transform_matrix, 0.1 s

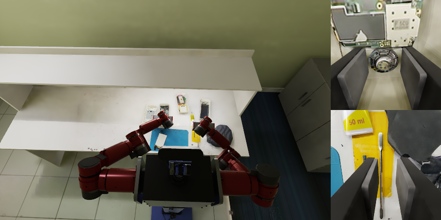R 450 -206 72, 21 -1 -98, -5 -100 0, 17. L 538 84 18, 26 -5 -97, -5 -100 3, 33. Camera -160 43 1329, 53 2 -85, 3 -100 -1
right matrix: 0.976 -0.053 0.209 0.450 -0.051 -0.999 -0.013 -0.206 0.210 0.002 -0.978 0.072; gripper: 0.017
left matrix: 0.965 -0.055 0.257 0.538 -0.044 -0.998 -0.045 0.084 0.259 0.032 -0.965 0.018; gripper: 0.033

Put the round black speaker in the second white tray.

right matrix: 0.976 -0.053 0.209 0.451 -0.051 -0.999 -0.014 -0.206 0.210 0.003 -0.978 0.072; gripper: 0.015
left matrix: 0.965 -0.055 0.256 0.538 -0.045 -0.998 -0.044 0.084 0.258 0.031 -0.966 0.018; gripper: 0.029
